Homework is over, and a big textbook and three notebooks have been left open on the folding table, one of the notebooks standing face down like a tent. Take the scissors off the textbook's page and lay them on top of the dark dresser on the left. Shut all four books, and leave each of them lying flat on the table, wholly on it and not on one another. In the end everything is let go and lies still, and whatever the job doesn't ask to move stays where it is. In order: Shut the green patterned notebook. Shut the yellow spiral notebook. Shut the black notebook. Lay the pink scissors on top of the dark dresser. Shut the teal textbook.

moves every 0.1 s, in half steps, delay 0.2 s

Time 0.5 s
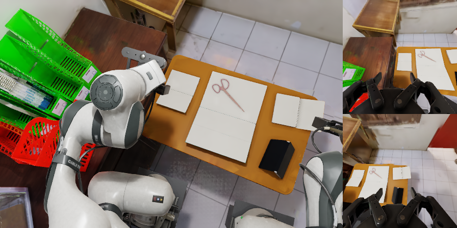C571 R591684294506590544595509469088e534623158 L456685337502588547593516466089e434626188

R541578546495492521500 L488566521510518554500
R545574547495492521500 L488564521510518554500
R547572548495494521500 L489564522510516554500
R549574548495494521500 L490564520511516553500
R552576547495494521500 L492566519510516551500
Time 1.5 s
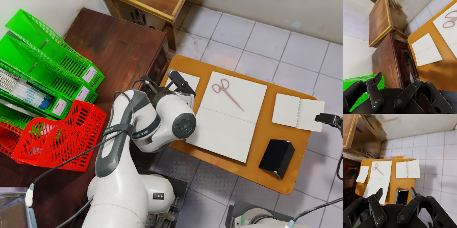C571 R601715305474589537590536476088e560605190 L452709343462568562548572450089e446614202

R557582541491492516500 L506610509482538514500e563448642
R560582540489490515500 L502604514484538516500
R562582540489490512500 L506600519484538516500
R567586541486488509500 L514600522482538514500
R565594540486486509500 L520602524481538513500
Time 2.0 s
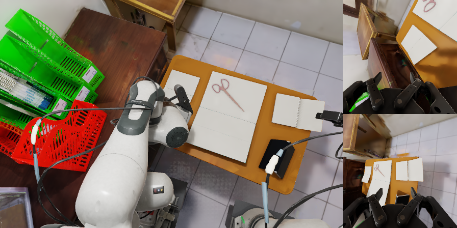C571 R606728310460584536584550477088e565602216 L451726343469569565525572436089e451605220

R560600536485488514500 L515602528482538514500
R557602534487488518500 L510602527484538516500
R554596534490490520500 L509596526488534513500
R553588536495490521500 L506588522489530512500
R548576537496492519500 L505574521491524509500
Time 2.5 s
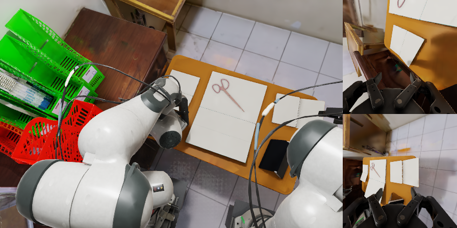C571 R613743315451582528580556478088e560614257 L452743344477572565497567426089e449600247

R543564536497494518500 L503562520493520507500
R537550534498494516500 L502548518494516505500
R531540532499494514500 L500540517494514505500
R526530529502496511500 L498532516496512505500
R522524528502498511500 L497526515496512505500
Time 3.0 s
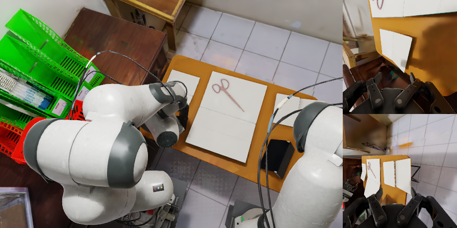C571 R620758319441578522575563478088e571631272 L452756345482575564480561423089e446602266

R519516526503498510500 L495522514498512506500
R518512523503500510500 L493522513498510506500
R516510522501500508500 L493520513498510506500
R516510522501500508500 L493522513497510508500
R515510521501500508500 L493516513498508506500
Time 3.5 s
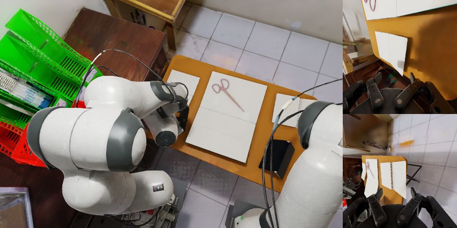C571 R623764321436575519572566479088e577639276 L453761346485576564474559424089e445604273

R515510521501502508500 L493510513499506504500
R512504518501502508500 L492506511499506504500
R510500517503502507500 L492502511500504503500
R508494516501504506500 L493500510
R507492517502504504500 L493500510
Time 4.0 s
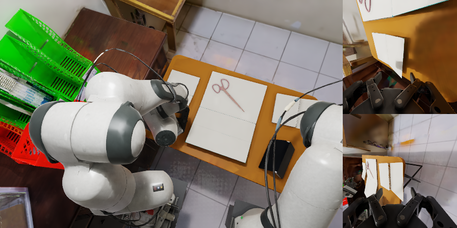C571 R624767322434573518571568480088e580643277 L453764346486576563471558423089e444605276

R506490516502504504500 L494500508
R506490516502504504500 L496500505
R503492512
R504496508
hold
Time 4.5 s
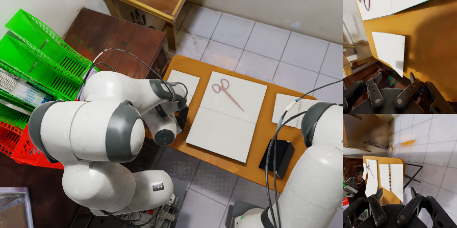C571 R624766323434573518570569480088e581644277 L452763347485576563470558424089e444606277

hold
hold
hold
hold
hold
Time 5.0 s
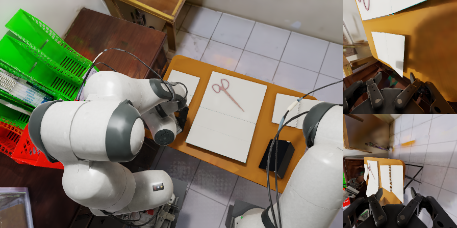C571 R625766324433572520569570480088e582645277 L452764348485576563469557424089e444606278

hold
R489506509 L507514510
R477512518 L515530523
R459520522 L522538535
R448524521 L528542543
R449526515 L530536544
R454524509 L531528542
R466506503499500494500 L525506533
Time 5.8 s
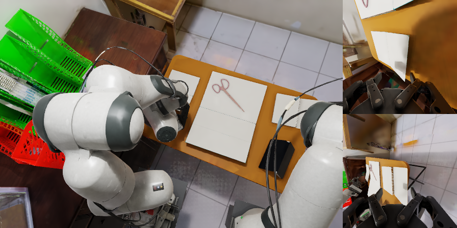C571 R619767328431570519567572480088e581645278 L453767353485575564469558425089e443608283

R477488498499502494500 L520488524
R478452499500502493500 L520450524
R473420500500504493500 L523416526
R457408501500502493500 L528402540
R442406498500500493500 L531396549
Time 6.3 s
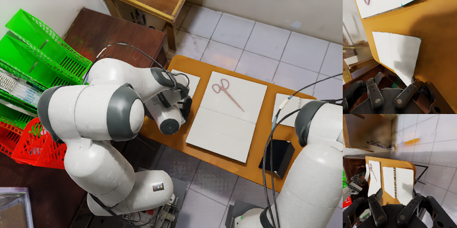C571 R614767330431570518567572481088e577643279 L456767359485576564469557424089e442610287

R427420495499500494500 L535410557
R420436492497500493500 L537428561
R415452491497500493500 L539450565
R411462490496498492500 L540464568
R408480491496498492500 L542484572
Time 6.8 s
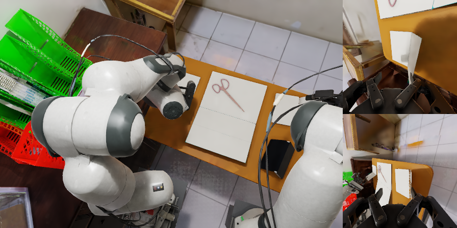C571 R606753335431569520567572481088e571633274 L460754369485575564469558425089e444607280

R407494492497498493500 L545504574
R409510493497500493500 L546528573495500496500
R412522496497500493500 L546546573492500497500
R417534499499502494500 L543562568494500498500
R420540502502502494500 L538570567
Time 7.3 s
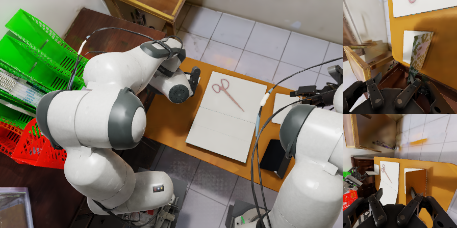C571 R589751339431570518567571481088e563626271 L466749384485574565468559426089e444610285

R433556501502504494500 L534582556
R444568496502502494500 L531590547
R463568493502502494500 L524580535
R481564489502500494500 L520566527
R494554488503498492500 L516546519
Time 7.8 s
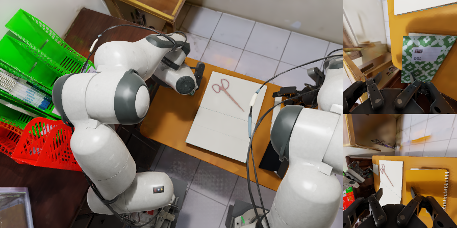C571 R576759342431570519567571479088e559627272 L470762393485576564468557424089e443619299

R501544488503498492500 L515532513
R504534491503498492500 L515520511
R506530492503498492500 L514514508504498495500
R506526495505498494500 L514510505504498495500
R508526496505498494500 L514512505504496495500
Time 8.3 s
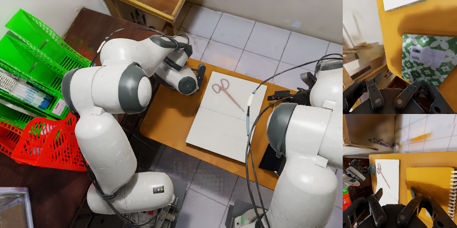C571 R573766341431570518567571478088e559630275 L471771395485577562467556424089e443625306

R508522496505498494500 L512512504502496497500
R508518496505498494500 L512512504
R508490479499498484500 L523482495495506504500
R508464461493500475500 L534452487485514511500
R508442441486502468500 L549444476479520515500
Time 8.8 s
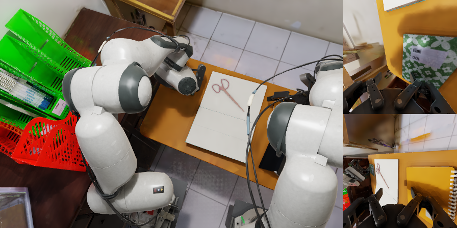C571 R573767341431570519567571478088e558630275 L471771396485576563466556424089e443625306

R498420420481502464500 L557434469478524516500
R489414416482502467500 L553436467484522516500
R484428400483504468500 L559452452483524517500
R485446388483504468500 L564468438479524519500
R486464376482504470500 L573480429476526520500
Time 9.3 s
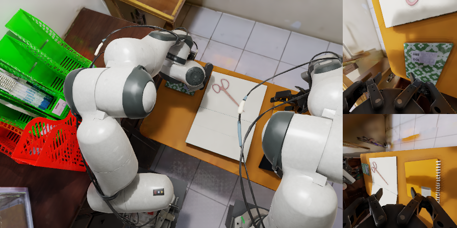C571 R576759335444582513577557471088e553620267 L479765394484581556452543424089e447622303

R483472372484504471500 L577484427476526522500
R482478374484504471500 L574484428478524524500
R481480376485502472500 L573484429478524524500
R479480379487502473500 L572484431478524524500
R478482383489502475500 L569484431478524524500
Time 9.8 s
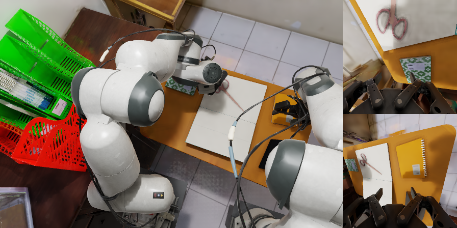C571 R577754317460592502584537460088e551609249 L493764384483587546435525428089e452620300

R477482388492502477500 L570484434476524520500
R474484392494500478500 L572486438474522516500
R472484406497500480500 L574486442469516502500
R474486417498500482500 L574490445464512489500
R475488432501500486500 L568494450463508483500
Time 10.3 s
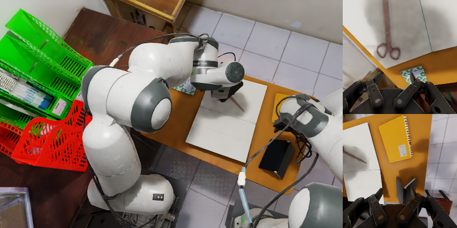C571 R577752298477597490587516454088e556602231 L507763372479591535422506437089e456620298

R478490442502498487500 L559500459465504480500e486506512
R479492453503496490500 L552504466470502481500e487510515
R482494457503496492500 L552504469474502481500
R482496463503496492500 L550502472478502482500
R483498466502496494500 L548502475480502483500
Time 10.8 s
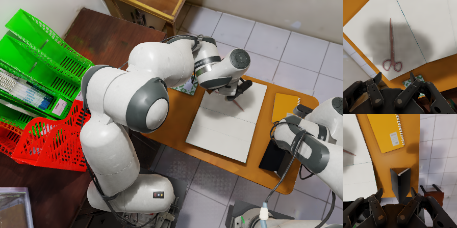C571 R576751287485598486587506451088e559601218 L517762364487597518420500440089e455620299

R483498468502494494500 L540500479483500486500
R483498468502494494500 L534500483487500488500
R483498468501494496500 L532498483488500489500
R483496468501494496500 L532498483487500491500
R483496473502492497500 L532496483487500491500
